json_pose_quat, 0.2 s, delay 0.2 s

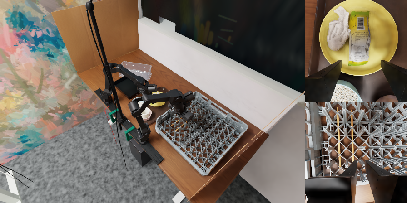R 273 -353 179, 28 -10 -95, -2 -99 10, 13. L 278 -8 70, 41 0 -91, -1 -100 0, 68. Camera -325 -743 1100, 43 51 -75, 76 -65 0
{"right": {"position": [0.273, -0.353, 0.179], "rotation": [0.053, 0.988, -0.001, 0.142], "gripper": 0.013}, "left": {"position": [0.278, -0.008, 0.070], "rotation": [0.001, -0.978, 0.006, -0.209], "gripper": 0.068}}

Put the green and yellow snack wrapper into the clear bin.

{"left": {"position": [0.297, -0.008, 0.024], "rotation": [0.001, -0.978, 0.011, -0.208]}}
